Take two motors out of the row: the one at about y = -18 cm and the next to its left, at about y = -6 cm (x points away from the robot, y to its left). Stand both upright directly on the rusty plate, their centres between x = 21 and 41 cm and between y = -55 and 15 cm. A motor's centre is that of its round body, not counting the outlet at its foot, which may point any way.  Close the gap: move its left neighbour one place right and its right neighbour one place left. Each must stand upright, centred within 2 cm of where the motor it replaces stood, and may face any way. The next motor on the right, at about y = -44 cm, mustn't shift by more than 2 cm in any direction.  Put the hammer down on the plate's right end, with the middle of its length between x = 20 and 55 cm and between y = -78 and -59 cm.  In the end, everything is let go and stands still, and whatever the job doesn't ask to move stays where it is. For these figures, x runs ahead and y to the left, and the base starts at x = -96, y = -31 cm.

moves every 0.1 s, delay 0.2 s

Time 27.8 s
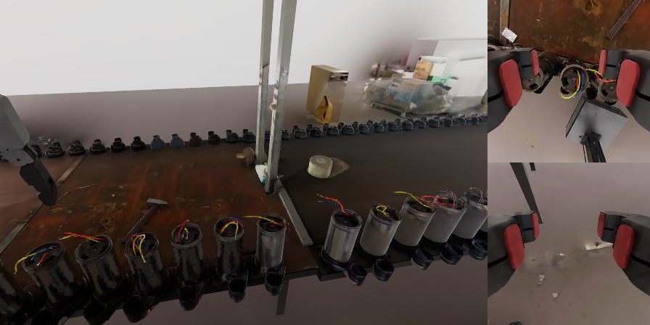C530 R607736340505566575600498496106e596627198 L351599372495599512594500535106e381518304 E500530

B519492495
B520492495
B520492495
B520492494
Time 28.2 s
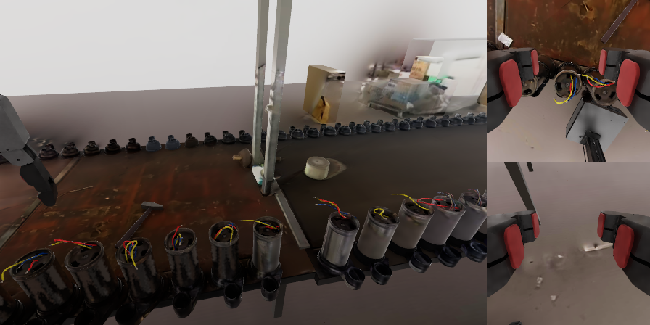C530 R607742337505566575600498496106e596632196 L351604371495599512594500535106e381524302 E500530

B520492494
B520492494
B520492494
B520492495
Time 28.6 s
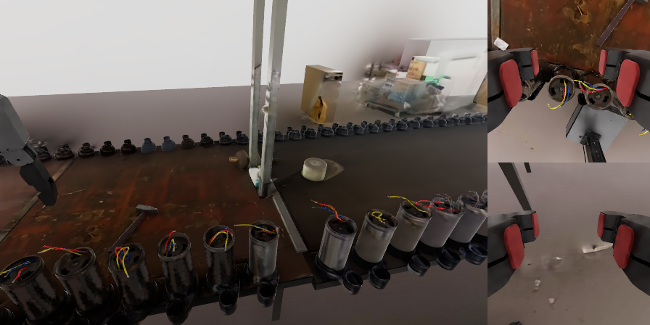C530 R607735338506566575600498494106e593626196 L351598375496599512594500533106e380517306 E500530

B520493495
B520493494
B519493494
B519492494
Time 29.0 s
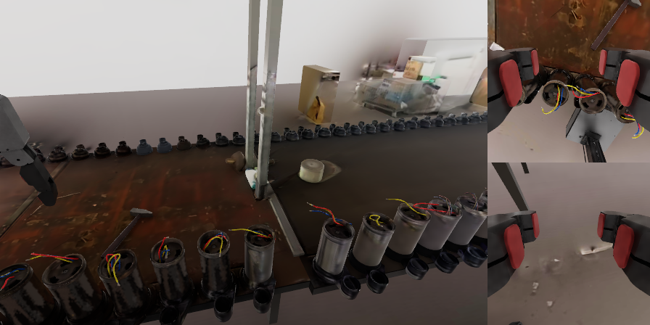C530 R606738340505566575600498495106e594628198 L351601375495599512594500534106e380520306 E500530

B519492494
B520492495
B520492495
B520492494
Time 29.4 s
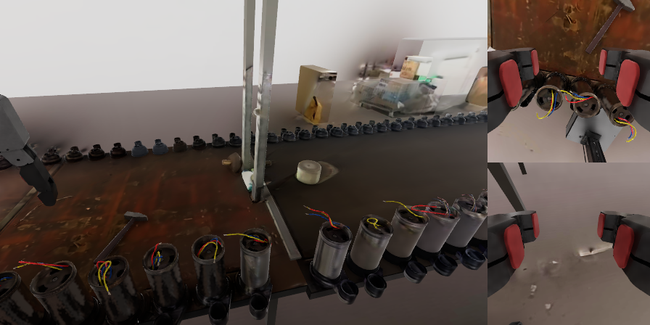C530 R607739342504566575600498497106e597629201 L350602372495599512593500536106e381521304 E500530

B520492494
B520492494
B520493494
B520493494
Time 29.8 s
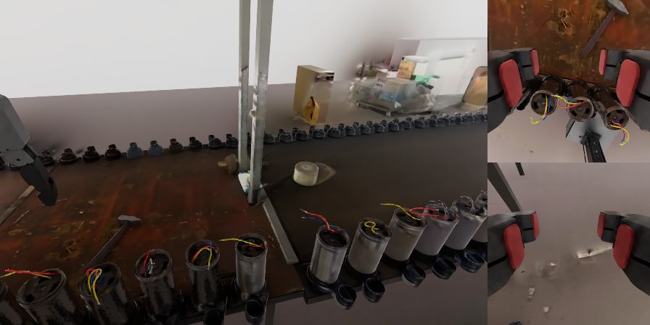C530 R607740337505566575600498495106e595630196 L351603371495599512594500534106e381522303 E500530

B520493495
B520492495
B519492495
B519492494
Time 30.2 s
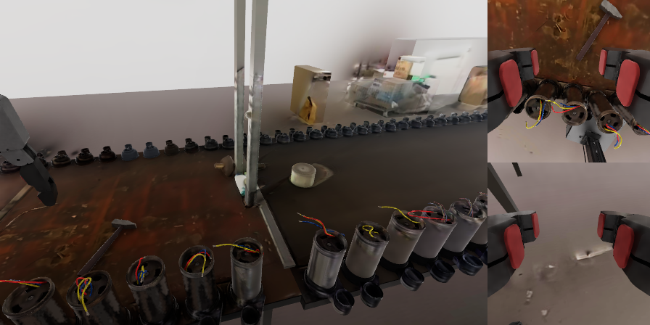C530 R609743335505566575600498496106e597633193 L353605368495599512594500535106e382525299 E500530

B519492494
B520493494
B520493494
B520493494
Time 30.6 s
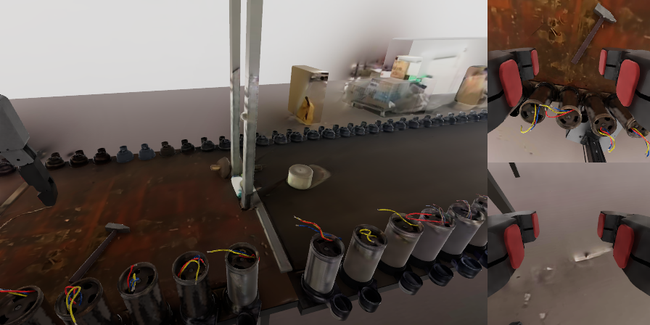C530 R607737339504566575600498496106e597627198 L351600371495599512594500535106e381519303 E500530

B515494496
B510496497
B506498498
hold
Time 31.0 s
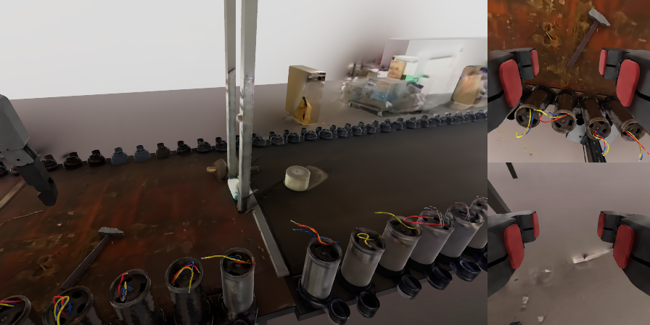C530 R604738340505566575600498495106e592628198 L348601374495599512594500534106e377520305 E500530

hold
hold
hold
E730590
E730590
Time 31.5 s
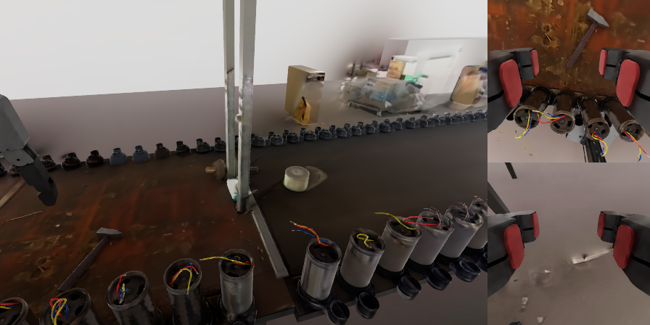C530 R607739342505566575600498496106e596629201 L351601375495599512594500535106e381520307 E509534

E688548
E618509
E547501
E508500
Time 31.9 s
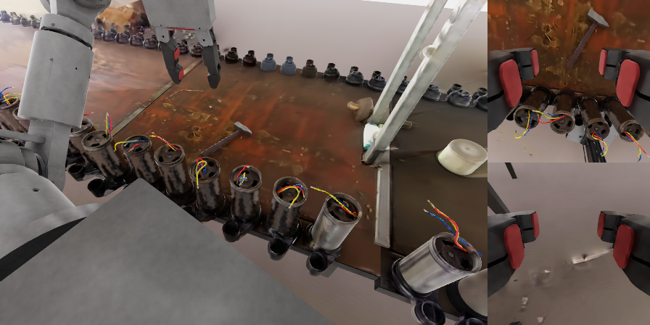C549 R647735251548566558578498437106e554625145 L461598430503599512596500472106e444517358 E539548

hold
hold
L499503502e499500501
L495512508500500501500e497502503
L490524515501500503500e493505507
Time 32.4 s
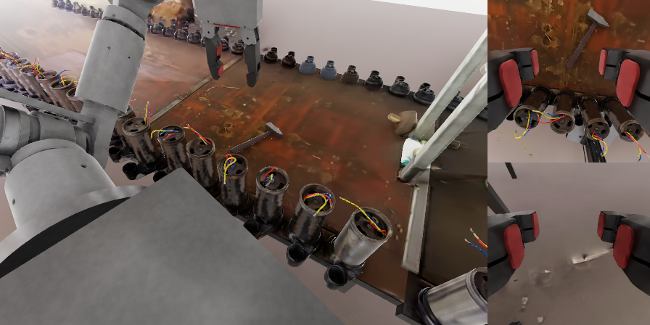C549 R649733229556566550567498426106e541623137 L493596434505599511591500458106e464515365 E546548

L485536521501501504500e488507510
L483547525501502504500e483508513
L483554528502504504500e480511515
L487561527503506504500e477512516
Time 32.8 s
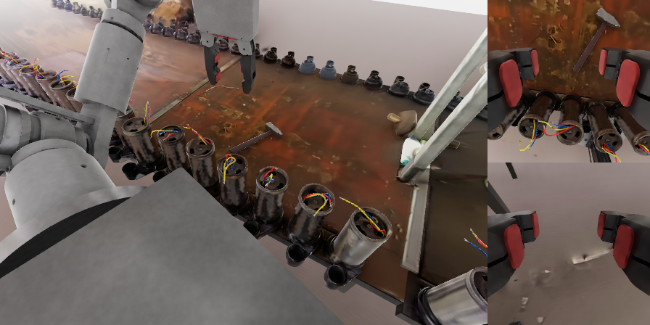C548 R649733229556566550568498427106e541623137 L487609442501599513590505456106e460518368 E546548

L494563525504509503500e476513516
L504562521504511500500e476516515
L515559516505514498500e474517515
L528553510505515496500e473518513
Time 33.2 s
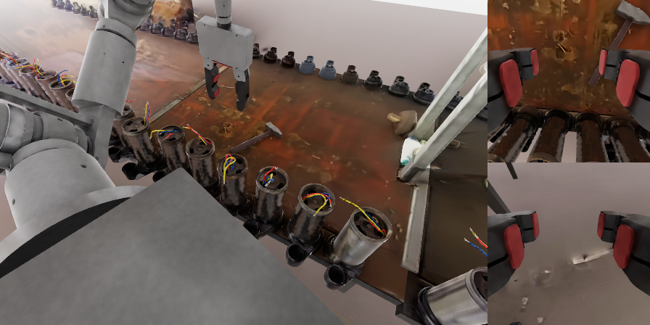C548 R649732229556566550568498427106e541623137 L485635452499598517583511446106e451523374 E546548

L539546502505516493500e474518511
L547537494505516490500e473515509
L551526488505516489500e474513507
L551517484504514489500e479512506
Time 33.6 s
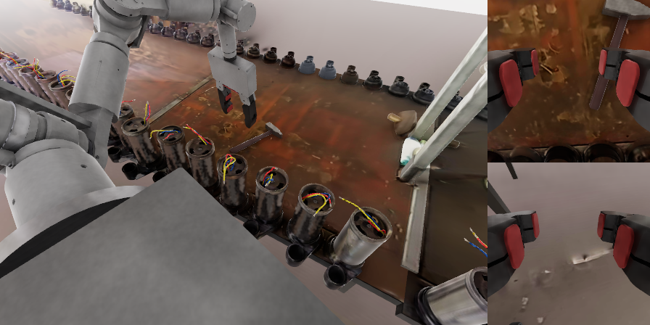C548 R649732229556566550568498427106e541623137 L502656452515596524568507427106e440531379 E546548

L545510483503511490500e483511504
L535504485503509492500e487508503
L520501490502505495500e492504502
L507500497e497502501
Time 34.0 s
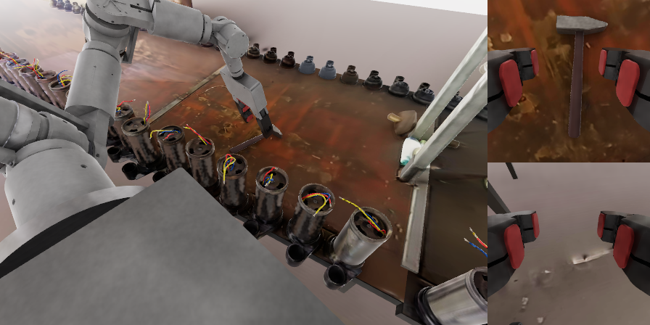C548 R649732229556566550568498427106e541623137 L519660446531592524556503417106e433534381 E546548

hold
hold
hold
hold
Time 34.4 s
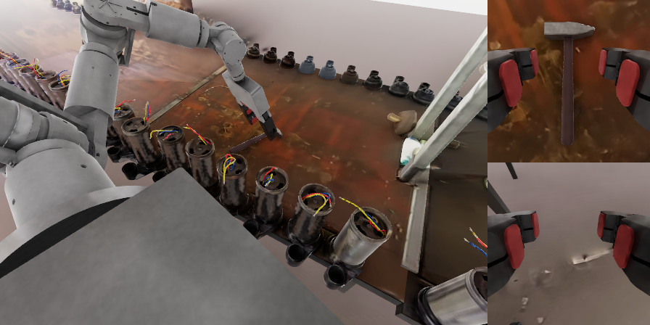C548 R649732230556566550568498427106e541623137 L520660445532592524556502417106e433535381 E546548

L503505502
L505510504
L506513505499501501500
L506513505
L507513503
L506513504
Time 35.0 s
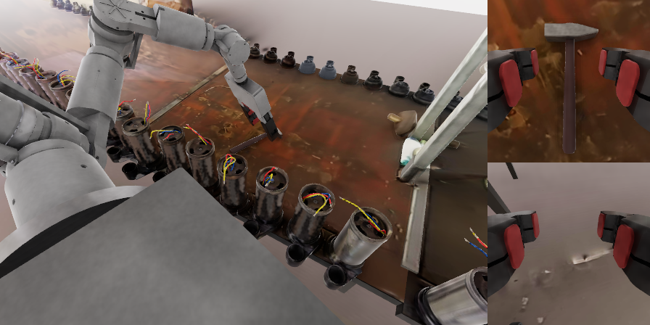C548 R649732229556566550568498427106e541623137 L522663448532592524556502417106e436538382 E546548

L506513505
L506511504
L504509502500501500460
L503507501500501500460
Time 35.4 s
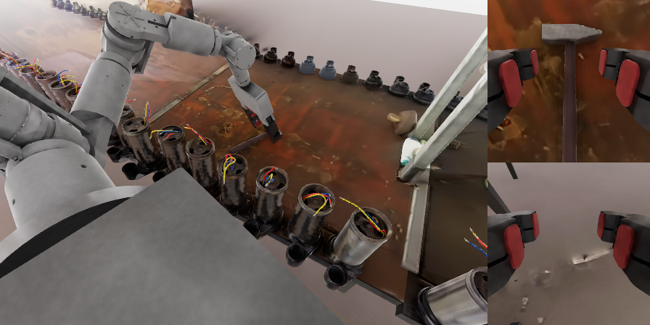C548 R649732229556566550568498427106e541623137 L524669450532592523556502417106e441541382 E546548

L502507501500500500460
L502507501500500500460
L502507501500500500483
L502506501500500500490
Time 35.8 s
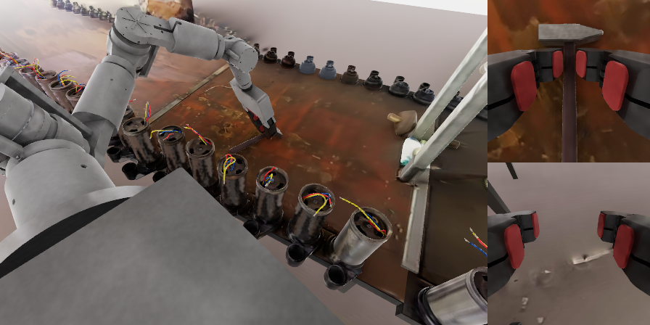C548 R649732229556566550568498427106e541623137 L525672450532592523555502417007e443544382 E546548

L502505501
L502506501
L503506501
L502505501
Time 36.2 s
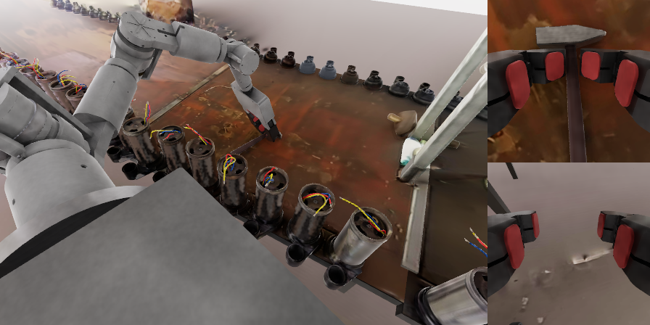C548 R649732229556566550568498427106e541623137 L526674451532592523555502417003e444545382 E546548

L501504500
hold
L500495500
L500488500
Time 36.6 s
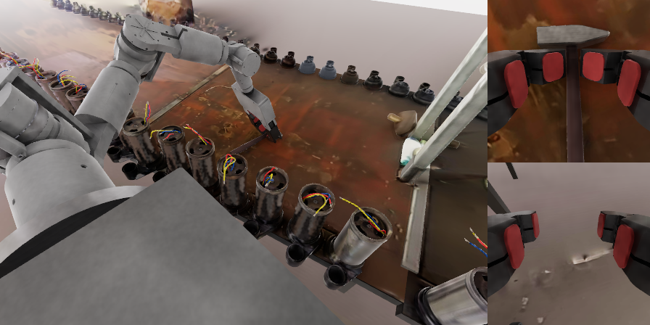C548 R649732229556566550568498427106e541623137 L527675451532592523556502417002e445546382 E546548

L500485500
L501485500
L501485501
L501485501
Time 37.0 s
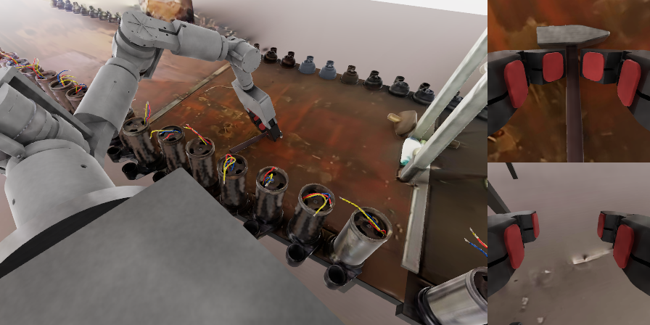C548 R649732229556566550568498427106e541623137 L526670450531592523555502416002e445544382 E546548

L501487501
L500493500
hold
hold
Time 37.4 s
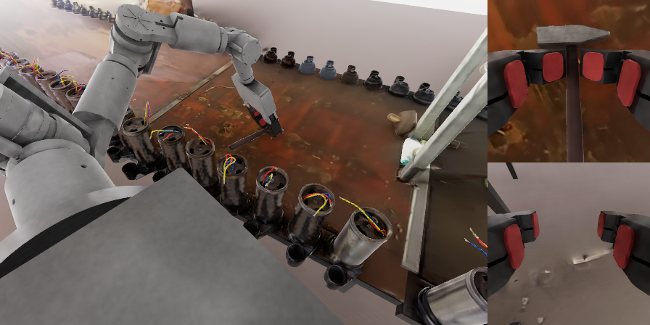C548 R649732229556566550568498427106e541623137 L527666450531592523555502416002e444542381 E546548

hold
hold
hold
hold
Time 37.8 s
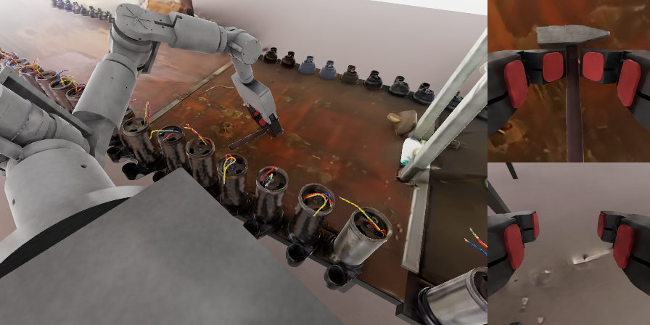C548 R649732229556566550568498427106e541623137 L527666450531592523554502416002e445541381 E546548

L506499498e503500499
L524496492501503500498e515500497
L546493481502506501498e531499492
L567491466503508501498e546499487
L583492450503510501498e555501480
L591494433502512501498e561504472
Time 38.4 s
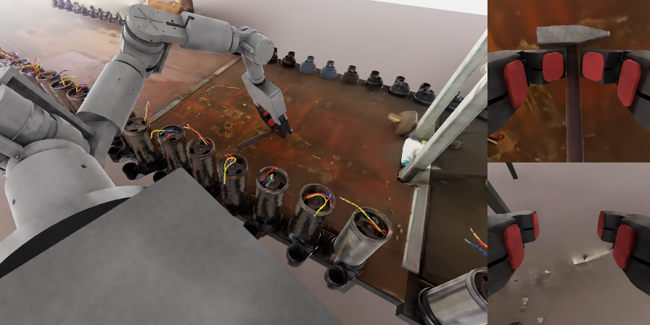C548 R649732229556566550568498427106e541623137 L543663443532592523549505413002e456542377 E546548

L593497415500513500498e562507465
L590500401499513500498e559509459
L580503394499513500498e553510455
L566506393498512500498e544510456
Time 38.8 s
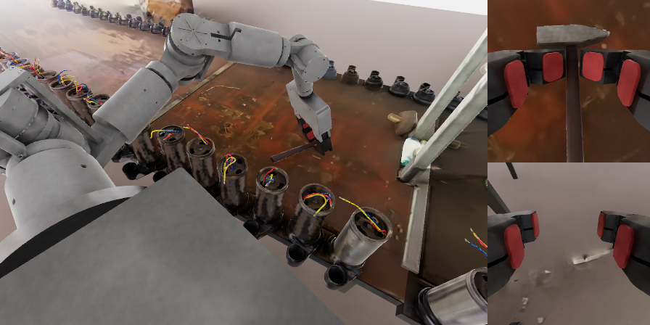C548 R649732229556566550568498426106e541623137 L586661405536591517531506405002e482544362 E546548

L550506404497509500498e534510460
L534506424497507500498e523508469
L518504453498504500498e512504482
L506502482e504501494
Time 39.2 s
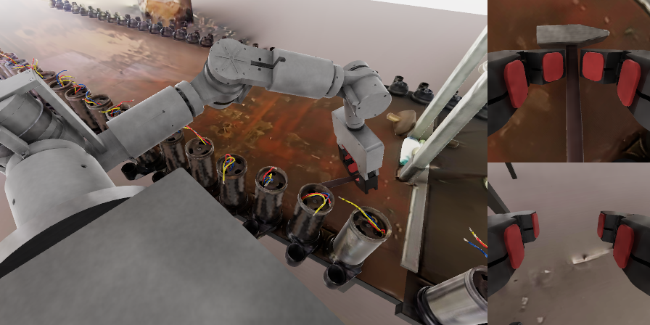C548 R649732229556566550568498426106e541623137 L604663372538592510519502402002e495548350 E546548

L501501497
hold
hold
hold
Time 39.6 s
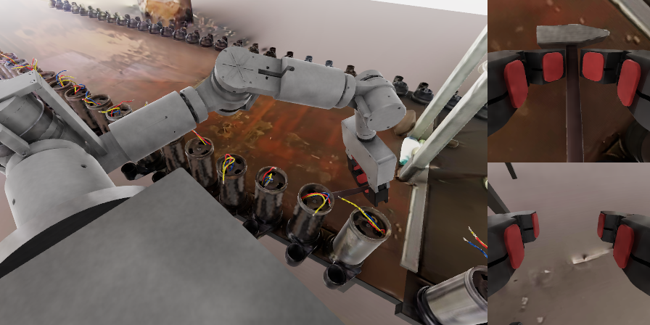C548 R649732229556566550568498427106e541623137 L606663368538592509518502402002e497549346 E546548

L500506500
L500512500
L500513500
L500513500
L501513500
L500513500
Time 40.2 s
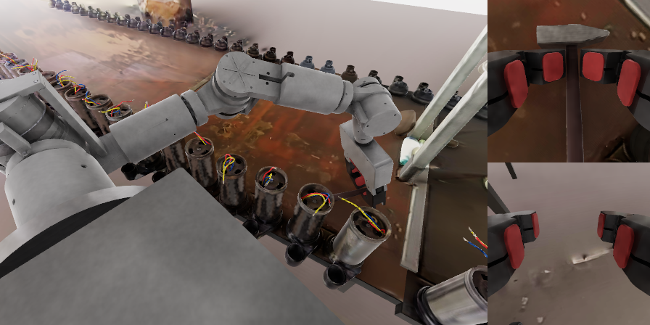C548 R649732229556566550568498427106e541623137 L606668368538592509519502402002e497551346 E546548

L500507500
L500502500
L500499500500500500540
L500497500500500500540
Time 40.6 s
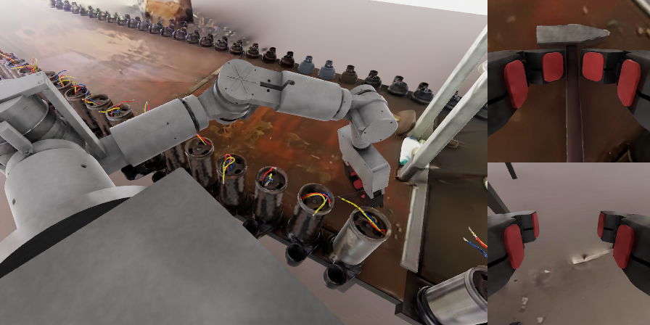C548 R649732229556566550568498427106e541623137 L606671368538592509519502402002e498553345 E546548

L500496500501500500540
L499497500500501500540
L500497500500501500540
L500497500500500500529
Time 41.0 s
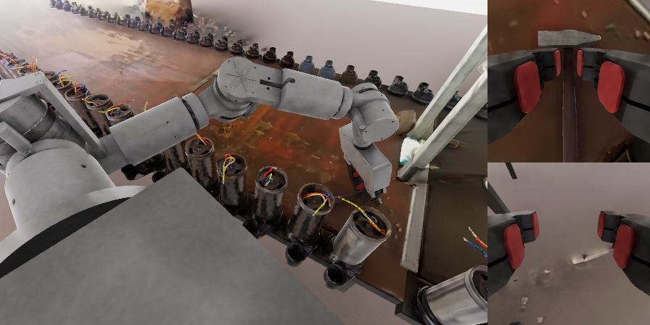C548 R649732229556566550568498427106e541623137 L606669368539592509518502402079e498552346 E546548

L499492500500500500515
L499488500500500500505
L500486500
L500486500
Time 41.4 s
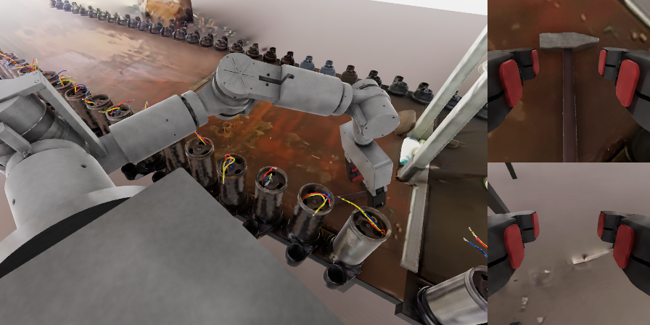C548 R649732229556566550568498427106e541623137 L606666368539591509518502402106e497550346 E546548

L499486500
L499487500
L500493500
hold
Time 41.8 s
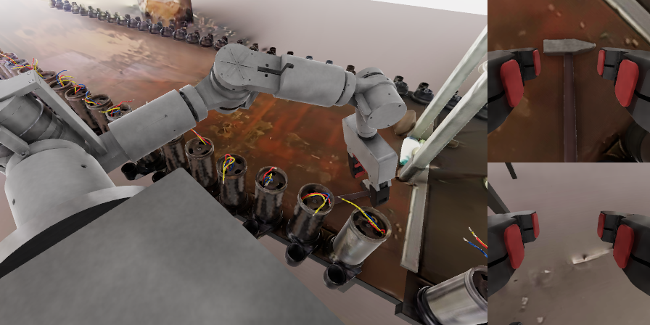C548 R649732229556566550568498427106e541623137 L606660368539591510518502402106e497547346 E546548

hold
hold
hold
L495498506501500501500e498497503
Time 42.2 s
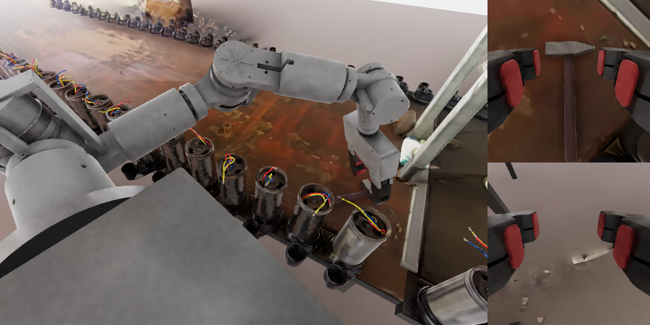C548 R649732229556566550568498427106e541623137 L606659369539591510519502402106e496545347 E546548

L484491523503501502500e493490509
L468480545507502505500e486480516
L451467566510503507500e478471521
L434456578511503510500e469463525
L415447584510503512500e459458527
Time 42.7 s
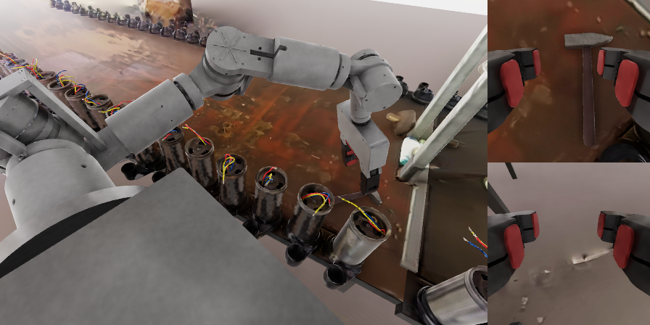C548 R649732229556566550568498427106e541623137 L594652384534593516515512402106e490538353 E546548

L398441580509504513500e447453527
L383439570507504514500e435451525
L374440554504505514500e427455520
L368445534501506513500e419461514
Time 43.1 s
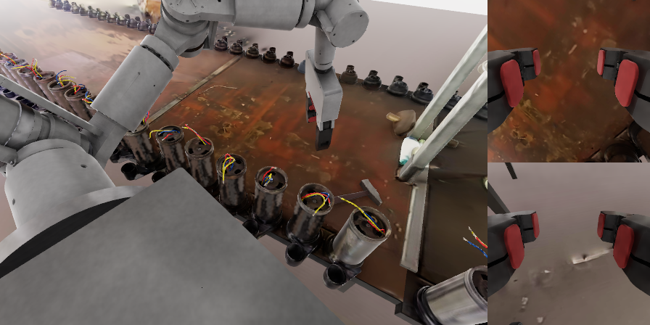C548 R649732229556566550568498427106e541623137 L553629416516595527505526404106e469521362 E546548

L369454513498507512500e413470509
L376465493494509510500e414482504
L388476477492512508500e416493500
L402487464490515506500e420505497
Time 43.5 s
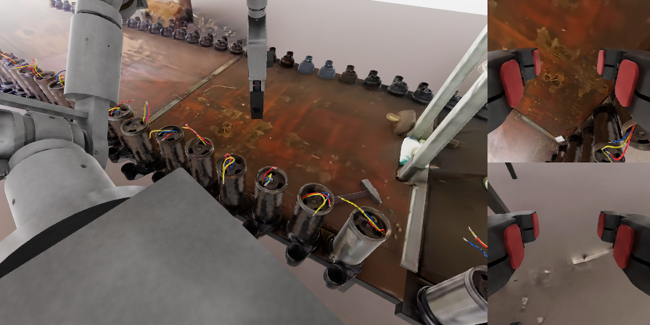C548 R649732230556566550568498427106e541623137 L498610423502597523490523403106e437509367 E546548

L418496458490517504500e429514496
L433502455490518502500e438521496
L448505457491518501500e449525497
L461507462493517500500e461526498
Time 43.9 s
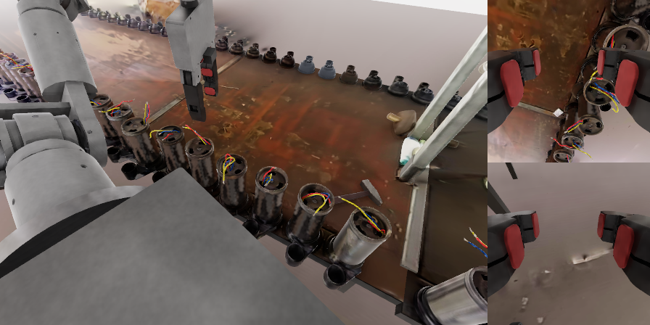C548 R649732230556566550568498427106e541623137 L462607406498600508465507407106e408512366 E546548

L472507469495515500500e470524498
L482505478496512499500e480519499
L490503488498507499500e489512500
L497502495e496505500
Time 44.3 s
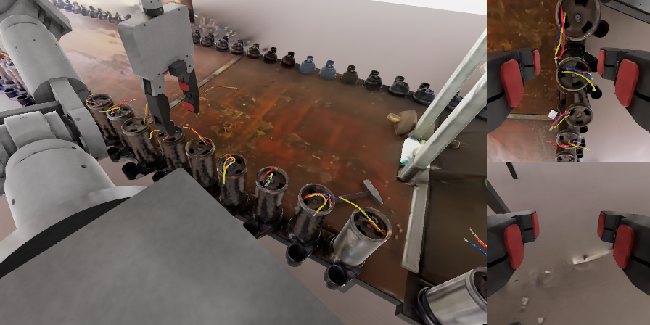C548 R649732230556566550568498427106e541623137 L450610393499600500446500416106e394520365 E546548

L499501499
hold
hold
hold
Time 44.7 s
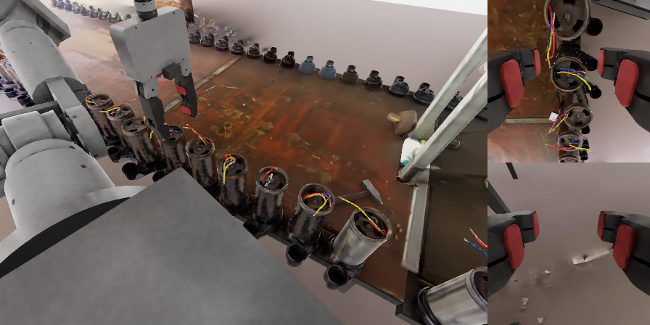C548 R649732230556566550568498427106e541623137 L449610392500600500443500418106e391523365 E546548

hold
L500506501
L499512502
L499514502
L498514502
L498514502
L499514502
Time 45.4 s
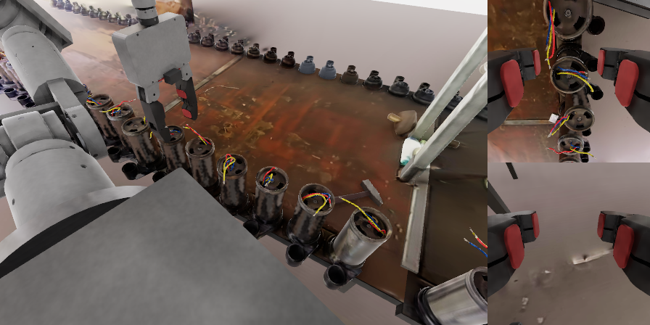C548 R649732230556566550568498427106e541623137 L448615392500600500443500418106e390527366 E546548

L499514502
L498515502
L497515502
L497514502
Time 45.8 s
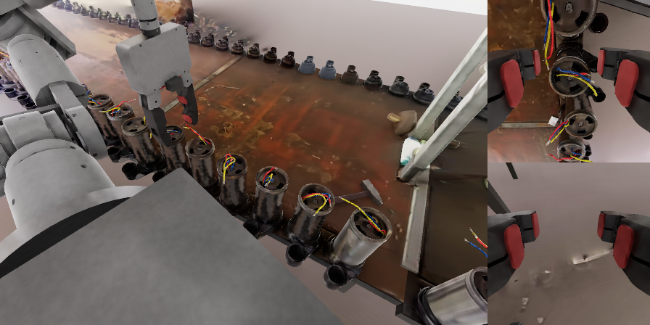C548 R649732230556566550568498427106e541623137 L447621393500600500443500418106e389531367 E546548

L498510501
L499510501
L498513501
L497514501
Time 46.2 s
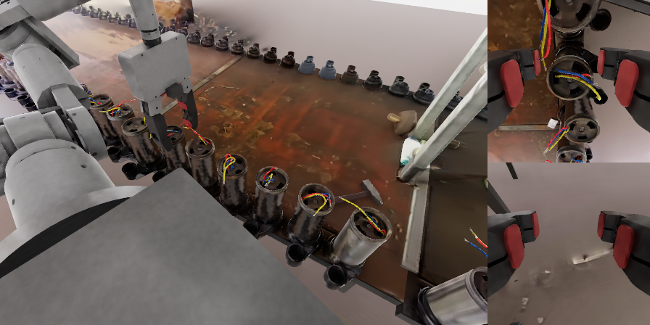C548 R649732230556566550568498427106e541623137 L446625394500600500443500418106e388537368 E546548

L497514501
L499510501
L497509503
L495510504
